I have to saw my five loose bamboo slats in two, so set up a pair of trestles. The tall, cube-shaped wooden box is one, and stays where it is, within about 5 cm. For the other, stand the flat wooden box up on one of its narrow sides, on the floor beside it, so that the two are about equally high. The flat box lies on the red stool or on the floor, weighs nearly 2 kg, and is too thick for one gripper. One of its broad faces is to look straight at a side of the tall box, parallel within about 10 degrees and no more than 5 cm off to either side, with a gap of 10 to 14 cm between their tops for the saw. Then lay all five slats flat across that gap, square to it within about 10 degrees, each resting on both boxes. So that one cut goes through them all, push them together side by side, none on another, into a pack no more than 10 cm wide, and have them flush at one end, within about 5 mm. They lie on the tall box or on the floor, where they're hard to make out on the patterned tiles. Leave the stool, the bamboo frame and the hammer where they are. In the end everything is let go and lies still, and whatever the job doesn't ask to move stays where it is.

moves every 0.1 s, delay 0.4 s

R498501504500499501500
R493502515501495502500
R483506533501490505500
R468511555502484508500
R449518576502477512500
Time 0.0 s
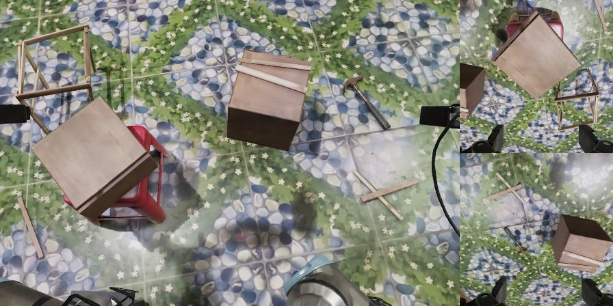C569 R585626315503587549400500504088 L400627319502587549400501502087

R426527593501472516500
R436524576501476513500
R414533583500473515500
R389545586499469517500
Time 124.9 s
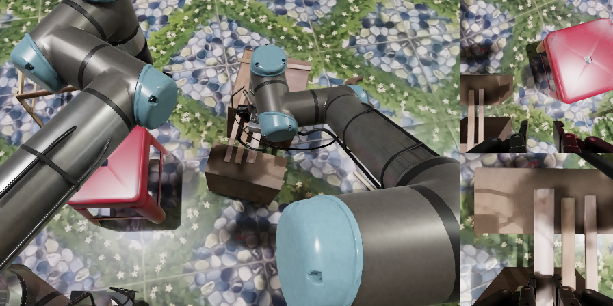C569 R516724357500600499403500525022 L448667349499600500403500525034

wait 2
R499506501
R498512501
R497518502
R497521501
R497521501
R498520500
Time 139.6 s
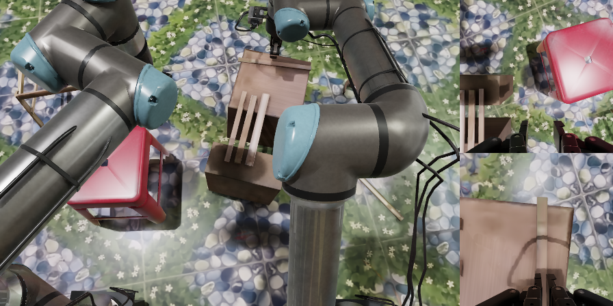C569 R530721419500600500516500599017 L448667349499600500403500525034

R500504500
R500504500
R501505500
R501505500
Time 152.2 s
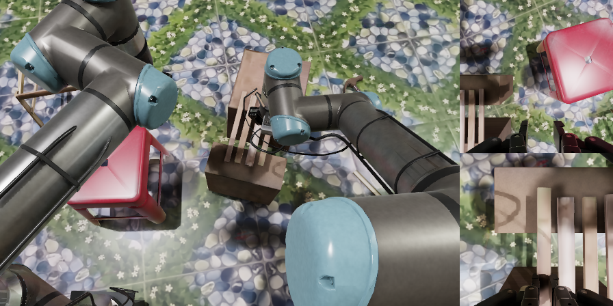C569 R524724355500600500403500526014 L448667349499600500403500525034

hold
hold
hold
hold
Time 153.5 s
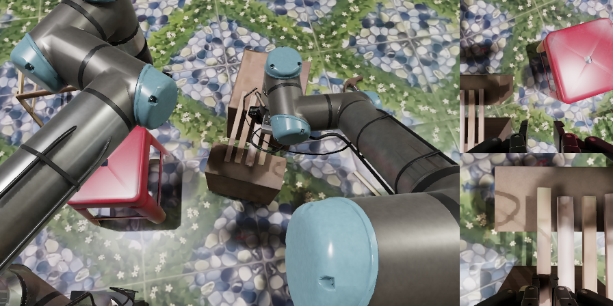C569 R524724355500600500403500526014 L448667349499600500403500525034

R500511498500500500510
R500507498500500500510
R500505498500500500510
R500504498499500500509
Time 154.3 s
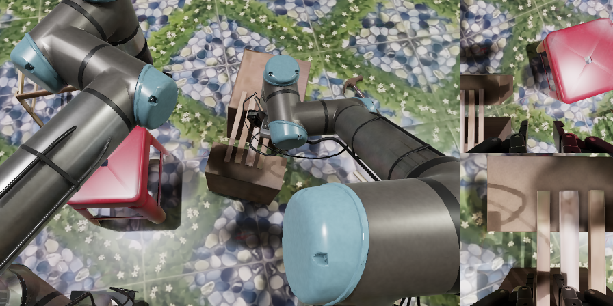C569 R523730356500600500403500526026 L448667349499600500403500525034

hold
hold
hold
hold
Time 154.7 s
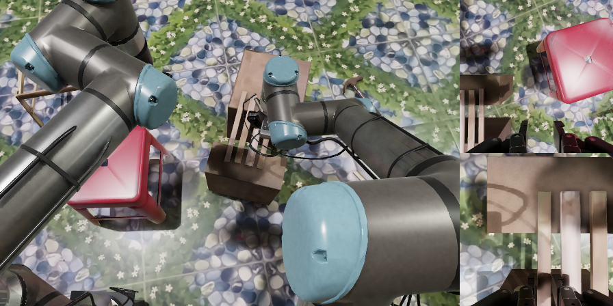C569 R523731355500600499403500526024 L448667349499600500403500525034

R500493500
R500487500
R500477499501500500513
R500467498501500500513
R500456489501500500513
R499447479501500500513
R499442469500500500506
R499441460
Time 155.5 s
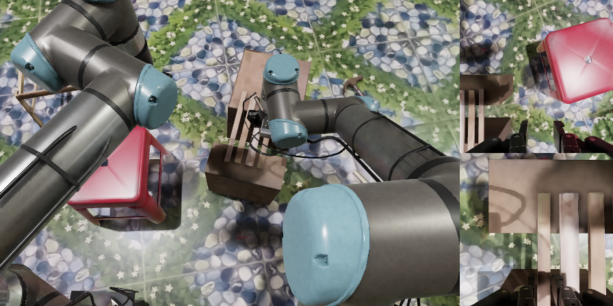C569 R523729355500600499403500526024 L448667349499600500403500525034

R499447459
R499453461
R499467471
R499479481
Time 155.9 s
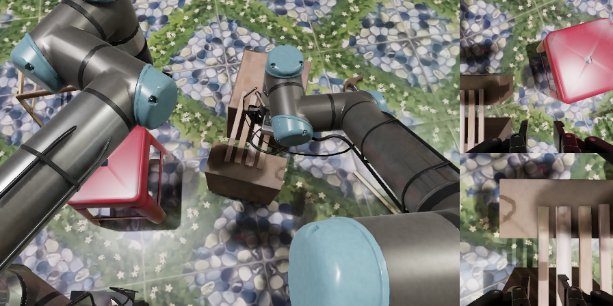C569 R523717351500600500403500526037 L448667349499600500403500525034

R500488489
R500494494
R500497496
R500499497
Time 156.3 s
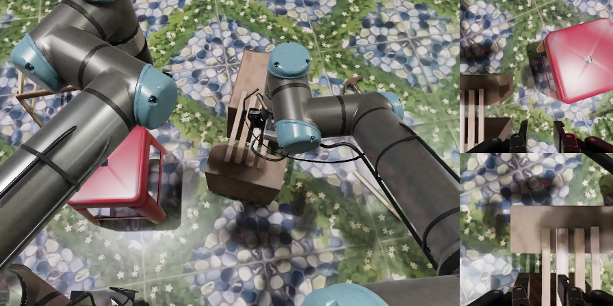C569 R523706343500600500403500526037 L448667349499600500403500525034

hold
hold
hold
hold
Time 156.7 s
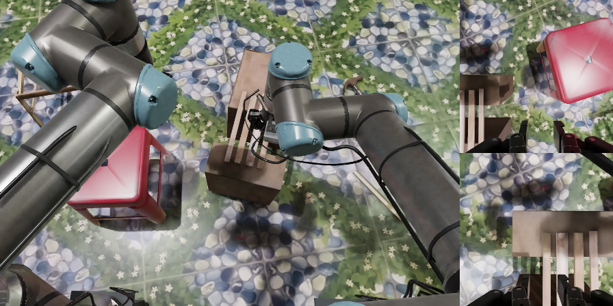C569 R523704341500600499403500526037 L448667349499600500403500525034

hold
hold
R503502503500501500500
R511509508500506500500
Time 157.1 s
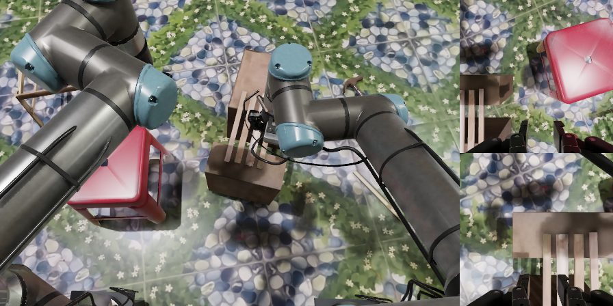C569 R523704340500600499403500526037 L448667349499600500403500525034

R524519514500514500500
R542533521500523500500
R560546527500533500500
R578559530500542500500
R594570529500551500500
R609580525500558500500
R587564516500546500500
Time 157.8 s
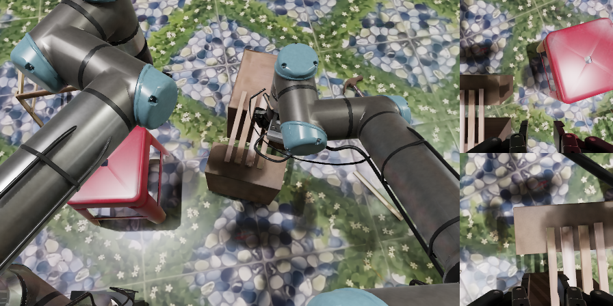C569 R528707343500600500406500535037 L448667349499600500403500525034

R595569509500550500500
R603574500500554500500
R583559497499544500500
R593567489499550500500
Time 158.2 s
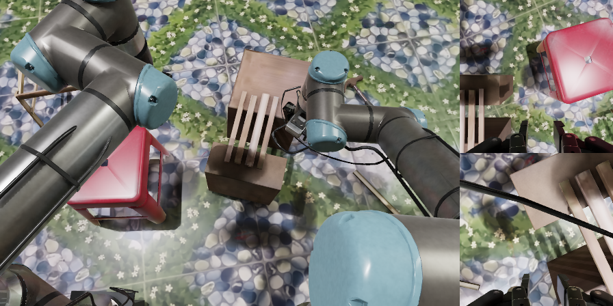C569 R549723350500600500427500568037 L448667349499600500403500525034

R599572479499555500500
R580558481500545500500
R587564472500550500500
R589566463500553500500
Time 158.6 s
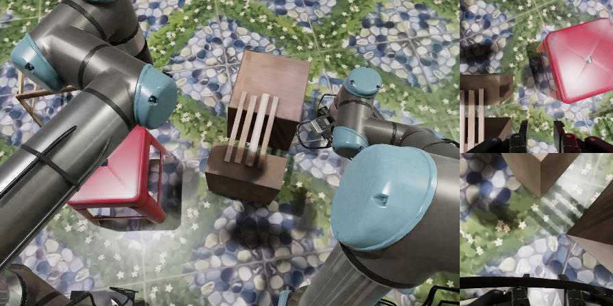C569 R571739352500600500461500592037 L448667349499600500403500525034

R592571453500558500500
R591571444500560500500
R583568440500559500500
R572561441500554500500
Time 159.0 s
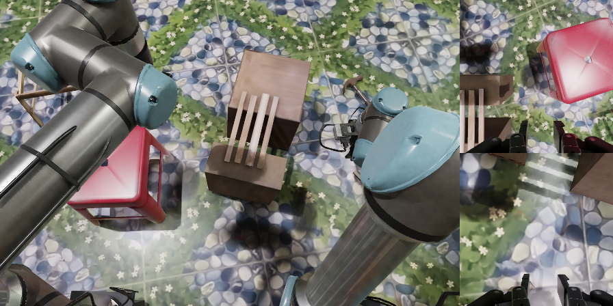C569 R592754347500600500501500600037 L448667349499600500403500525034

R559552445500547501500
R545541453500538501500
R531530465500528501500
R519519477500518500500
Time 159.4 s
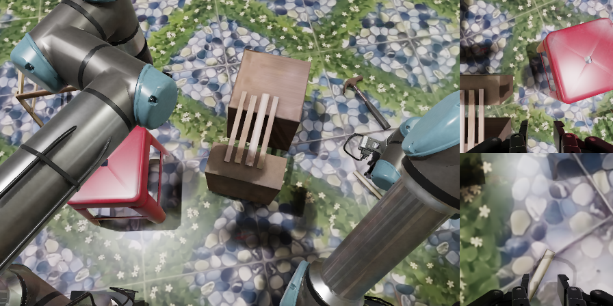C569 R614771335500600500548500588037 L448667349499600500403500525034

R510511486500510500500
R505506493499505500500
R502504496
R501502497
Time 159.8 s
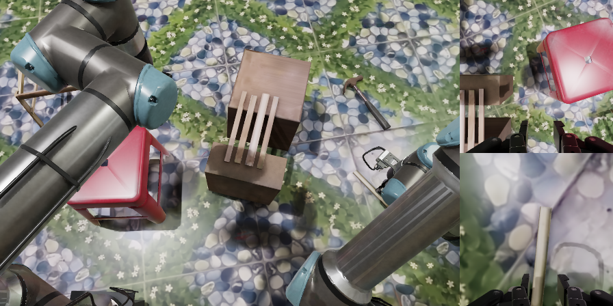C569 R626781324500600500574500567037 L448667349499600500403500525034

R501502498
hold
hold
hold
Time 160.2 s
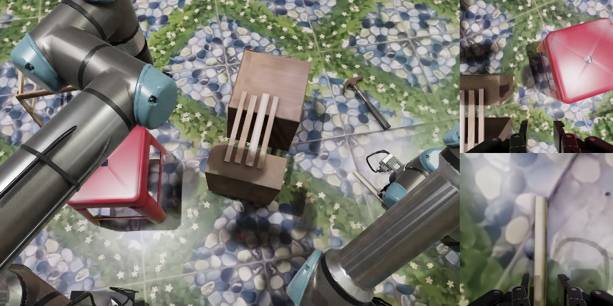C569 R628783322500600500578500562037 L448667349499600500403500525034

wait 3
R499504501
R498507501
R498510502
R498512502
R498510502
R498510502
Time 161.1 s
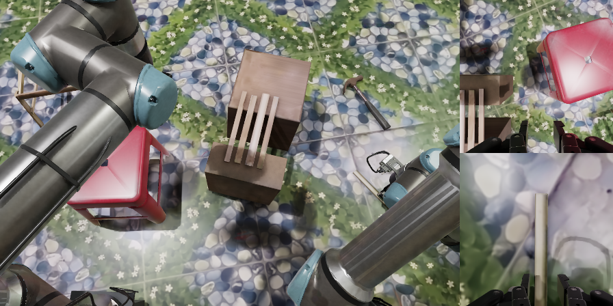C569 R628784321500600499579500562037 L448667349499600500403500525034

R499510501
R499509501
R499509501
R499508501
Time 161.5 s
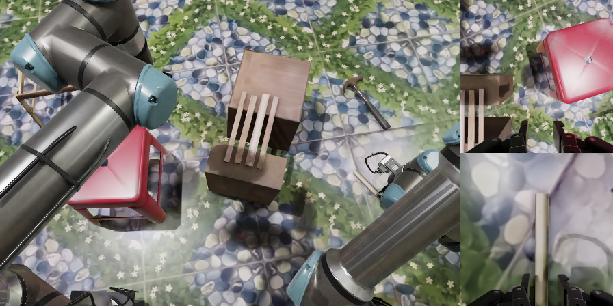C569 R628786321500600499578501562037 L448667349499600500403500525034

R499508501
R499507501
R499506501
R500506501
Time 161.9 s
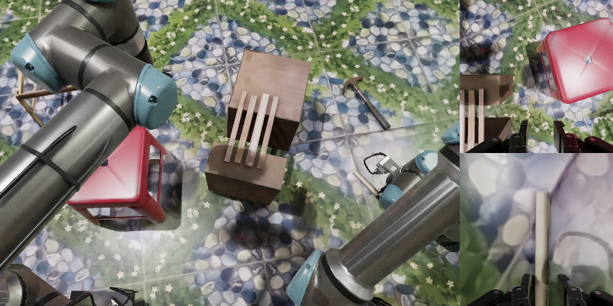C569 R627788321500600499578500562037 L448667349499600500403500525034

R500505501
R500505501
R500503501
R499503500
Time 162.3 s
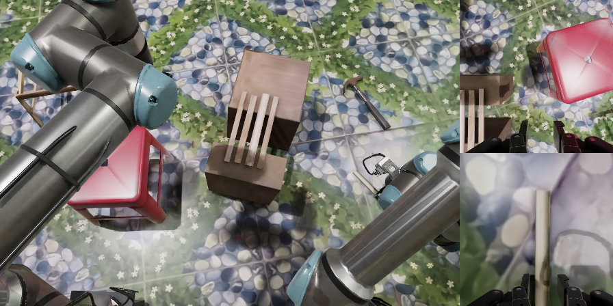C569 R627790321500600499578500562037 L448667349499600500403500525034

R499503500
R499503500
R499504500
R500504501
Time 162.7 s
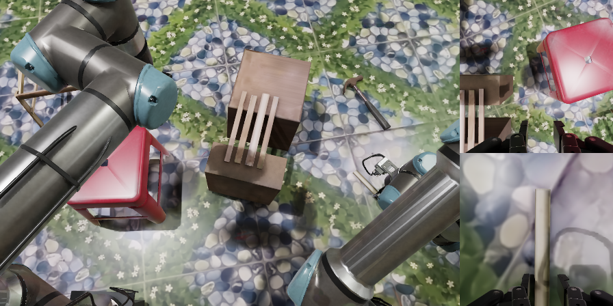C569 R627791322500600499578500562037 L448667349499600500403500525034

R500504501
R500504501
R500504501
R500503501
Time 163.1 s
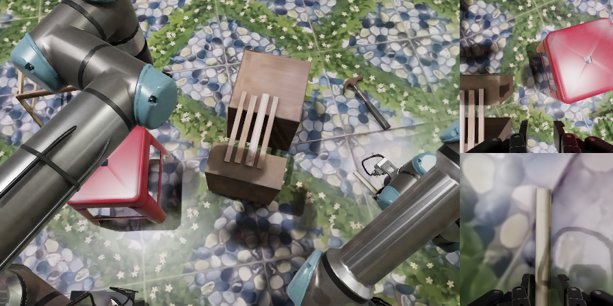C569 R627792321500600499578500562037 L448667349499600500403500525034

R500502501
hold
R499500500501500500463
R499500500501500500463
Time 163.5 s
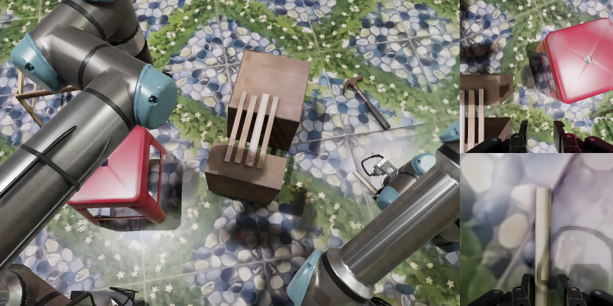C569 R627793321500600499578500562037 L448667349499600500403500525034

R499500500501500500463
hold
R500500499500500500473
R500500499500500500483
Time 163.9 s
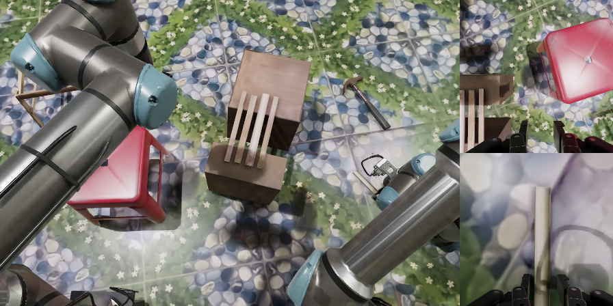C569 R627794322500600500578500562037 L448667349499600500403500525034

R500500499499500500483
R500500500499500500483
hold
hold
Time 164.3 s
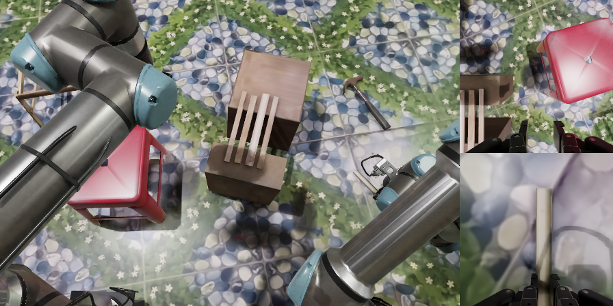C569 R627794322500600500578500562017 L448667349499600500403500525034

hold
hold
hold
hold
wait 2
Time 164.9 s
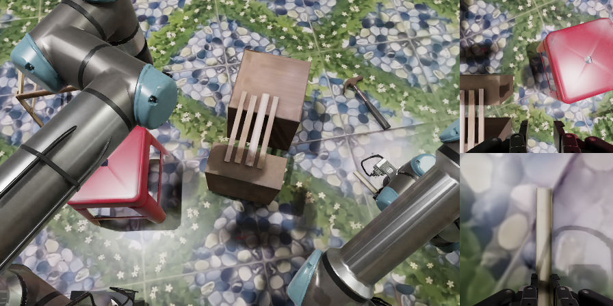C569 R627794322500600500578500562017 L448667349499600500403500525034

R500498500
R500496500
R500492500
R500488500
R502476500
R503465500
R508449495
R513436489
R518427483
R521421479
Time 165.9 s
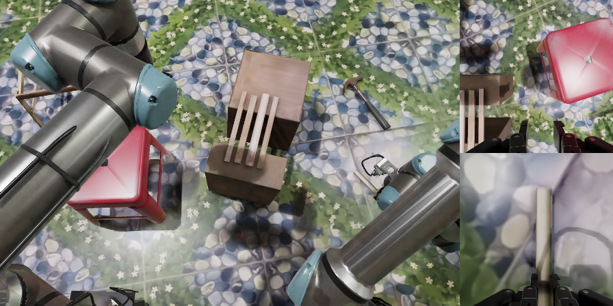C569 R627791321500600499578501562017 L448667349499600500403500525034

R523418476
R524417475
R525417474
R525417473
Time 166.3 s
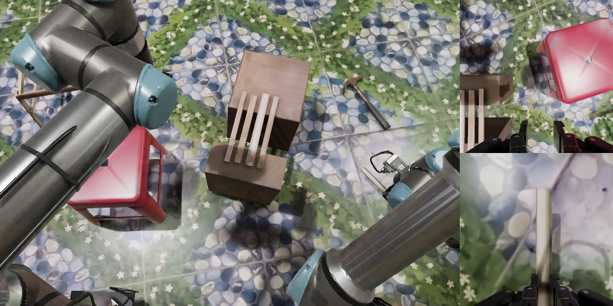C569 R629777319500600499578501562017 L448667349499600500403500525034

R523425476
R520433478
R514452485
R510469491
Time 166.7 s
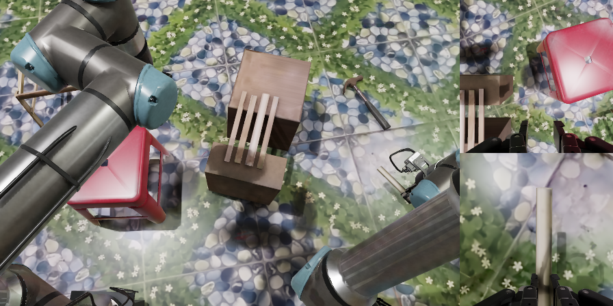C569 R635758313500600499578501562017 L448667349499600500403500525034

R507482495
R504490498
R503494500
R502496500
